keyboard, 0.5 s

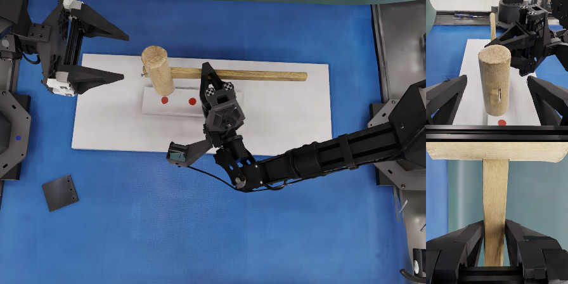R 8 526 239, -34 5 94, -6 -100 4, 18. L -144 470 244, 99 14 -8, -7 -2 -100, 65. Camera 666, 4 98 20, 100 -4 0

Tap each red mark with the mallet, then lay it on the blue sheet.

R> f1 x18
